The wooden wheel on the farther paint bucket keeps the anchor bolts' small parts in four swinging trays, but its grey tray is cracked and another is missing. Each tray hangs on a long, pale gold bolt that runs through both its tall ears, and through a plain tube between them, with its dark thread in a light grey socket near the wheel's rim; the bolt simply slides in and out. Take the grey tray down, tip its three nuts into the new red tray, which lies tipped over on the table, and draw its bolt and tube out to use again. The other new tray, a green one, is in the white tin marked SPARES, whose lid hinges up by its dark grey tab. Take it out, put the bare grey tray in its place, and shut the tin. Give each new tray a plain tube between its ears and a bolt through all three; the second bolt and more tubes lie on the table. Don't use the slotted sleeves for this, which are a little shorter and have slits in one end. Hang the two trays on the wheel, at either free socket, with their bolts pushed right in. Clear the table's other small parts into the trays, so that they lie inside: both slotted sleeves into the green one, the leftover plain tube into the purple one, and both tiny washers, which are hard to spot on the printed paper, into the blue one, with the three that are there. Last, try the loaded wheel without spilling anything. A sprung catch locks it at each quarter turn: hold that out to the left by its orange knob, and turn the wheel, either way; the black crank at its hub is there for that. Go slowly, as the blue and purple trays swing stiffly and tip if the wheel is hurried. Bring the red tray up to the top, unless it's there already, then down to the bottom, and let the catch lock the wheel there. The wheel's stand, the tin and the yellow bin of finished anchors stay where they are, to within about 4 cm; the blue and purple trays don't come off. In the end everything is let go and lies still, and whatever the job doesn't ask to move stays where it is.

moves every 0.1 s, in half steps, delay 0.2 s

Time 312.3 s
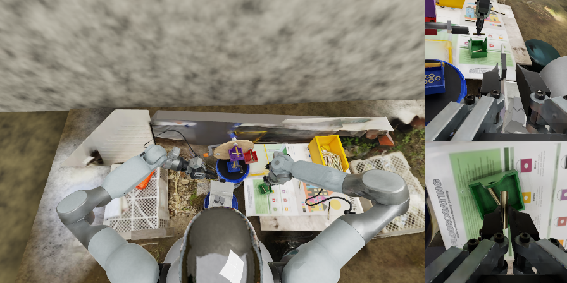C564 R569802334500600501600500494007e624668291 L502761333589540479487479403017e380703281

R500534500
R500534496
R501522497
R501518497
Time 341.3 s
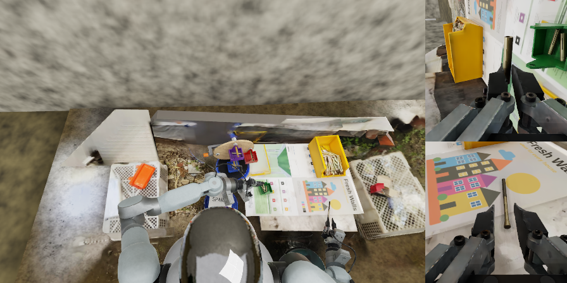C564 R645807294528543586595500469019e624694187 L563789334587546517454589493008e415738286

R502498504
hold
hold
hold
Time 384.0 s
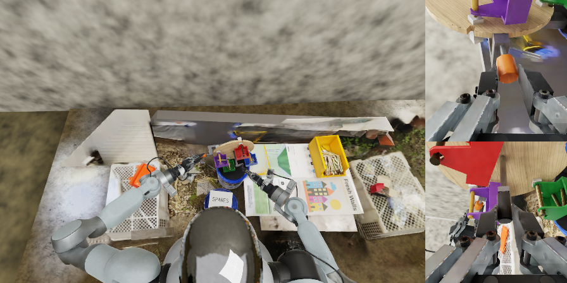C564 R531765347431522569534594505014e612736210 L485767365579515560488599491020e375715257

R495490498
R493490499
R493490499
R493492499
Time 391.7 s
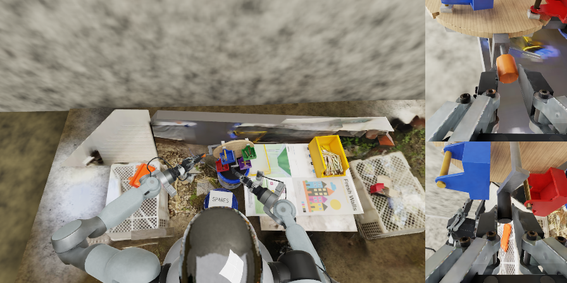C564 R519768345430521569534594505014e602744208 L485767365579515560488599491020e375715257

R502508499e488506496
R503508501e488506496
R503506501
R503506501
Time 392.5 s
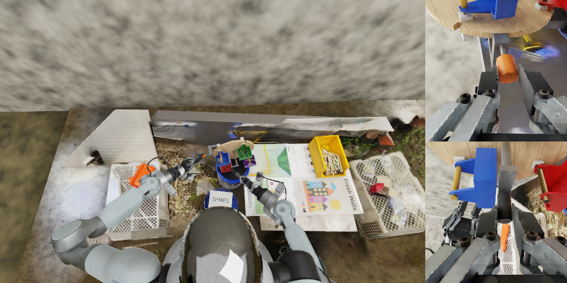C564 R520770345430521569534594505014e600744208 L485767365579515560488599491020e375715257

R504506500
R504506500
R504506500
R507508501
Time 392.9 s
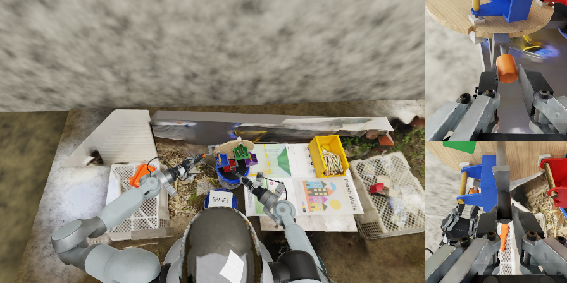C564 R520771345430521569534594505014e600744208 L485767365579515560488599491020e375715257

R507508501
R507506501
R505506502
R504504500
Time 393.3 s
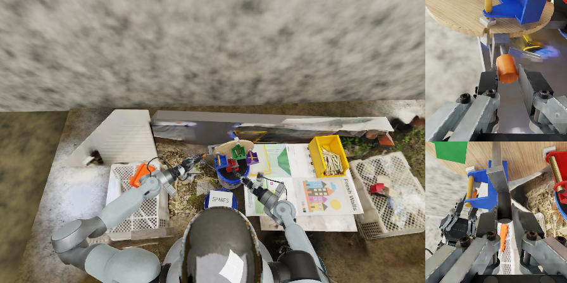C564 R521772346430521569534594505014e600744208 L485767365579515560488599491020e375715257

R504504500
R504504500
R504502500
R504502500
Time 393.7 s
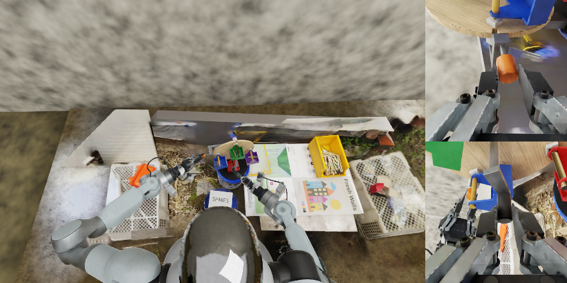C564 R521772346430521569533594505014e601744208 L485767365579515560488599491020e375715257

hold
hold
hold
hold
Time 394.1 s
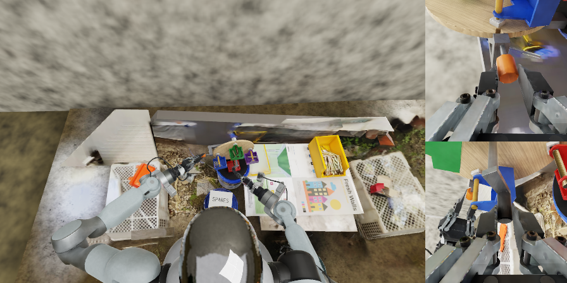C564 R521772346430521569534594505014e601744208 L485767365579515560488599491020e375715257

hold
hold
hold
hold
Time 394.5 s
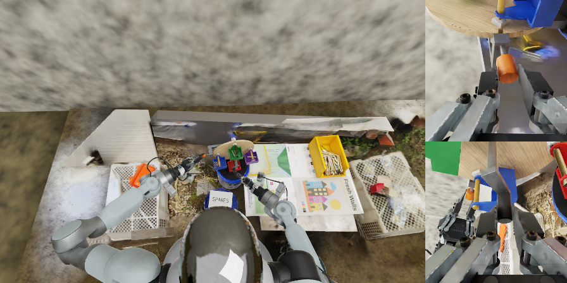C564 R521772346430521569534594505014e601744208 L485767365579515560488599491020e375715257

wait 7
R500498500
hold
R497496499
R498498501
R498498501
R498496501
R498498501
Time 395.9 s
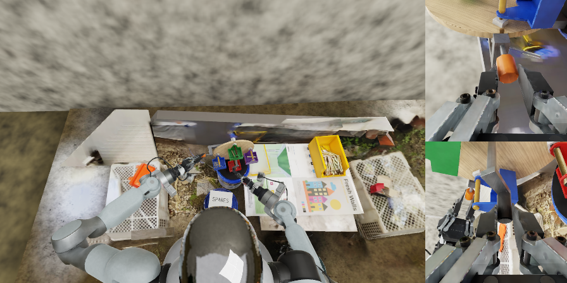C564 R521773346431522569534594505014e601744208 L485767365579515560488599491020e375715257

R498498501
R498496501
R498496501
R498498501
R498498501
R498498501
R498496501
R498496501
R500498500
R497496499
R497496499
R497496499
R497496499
R497496499
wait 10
L504500500
L509500501
L514500503
L516500502
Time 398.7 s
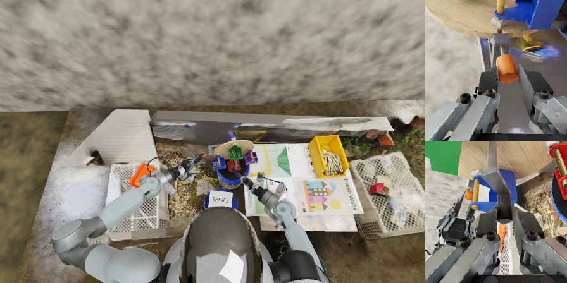C564 R521772346431522569534594505014e601744208 L485767365579515560488599491020e375715258

L512500502
L504500500
hold
hold
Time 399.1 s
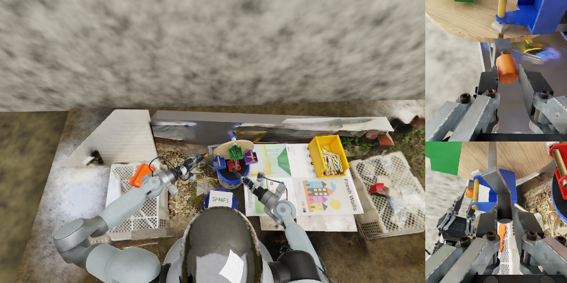C564 R521772346431522569534594505014e601744208 L487767366579515560488599491020e375716258

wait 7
R500498500500500500517 L503500501500500500517
R500498500500500500517 L507500501500500500517
R504498479500500500514 L488496486500500500514
R508496456500500500505 L468494470499500498505
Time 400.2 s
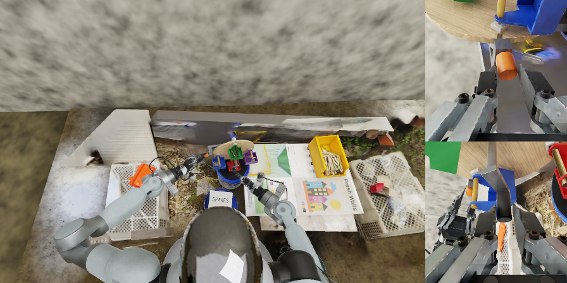C564 R521773345431522568534594505025e601743207 L487767366578515560488599491031e375715258

R509498468 L472500475
R508494473 L481498475
R510492472 L480492473
R509496468 L472498475
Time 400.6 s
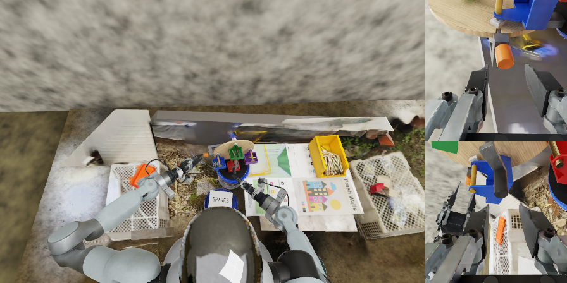C564 R522773339430523568534594504029e602740202 L483766362578515561488599491035e373713255

R507494484 L487498484
R506494489 L490498487
R506494489 L489498485
R507496486 L488500486
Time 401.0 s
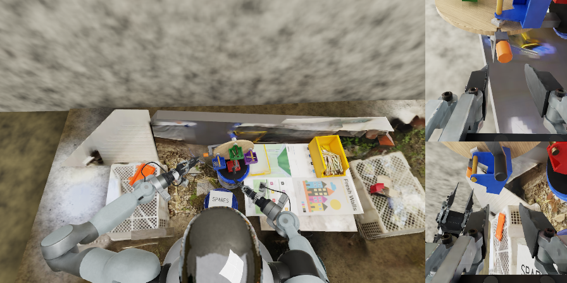C564 R523773333430523568534594504029e603736197 L478765359578515561488599491035e370709252

R506494489 L492500486
R505494491 L495498487
R504494494 L493500488
R504494494 L493500488
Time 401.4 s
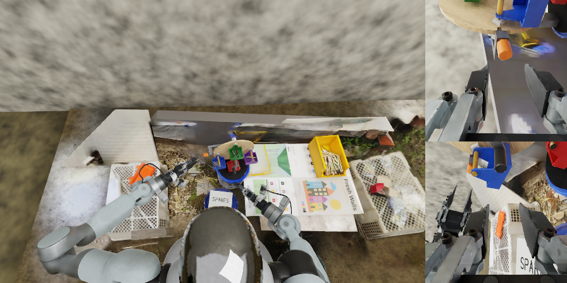C564 R523773330430523568534594504029e604735195 L476765357578515561488599491035e369707251

R506494493 L493500488
R505494496 L498500490
R504496500 L501502493
R503494503 L502502495
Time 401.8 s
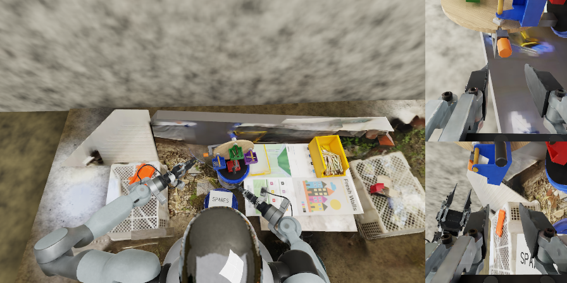C564 R524773328430523568534594504029e604733193 L474764356578515561488599491035e369706249

R504494505 L502502495
R502494506 L502502495
R502496506 L502502495
R502496506 L500502496
R502496506
R502496506
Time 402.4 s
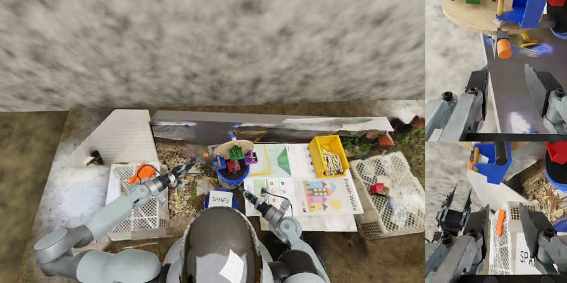C564 R524773328430523568534594504029e604733193 L475764355578514560489599491035e369706249

R502496506
R502496504
hold
hold
hold
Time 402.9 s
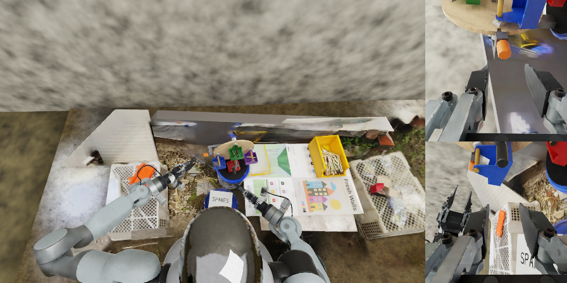C564 R524772328430522568534594504029e604733193 L475765355578514560489599491035e369706249

hold
hold
hold
hold
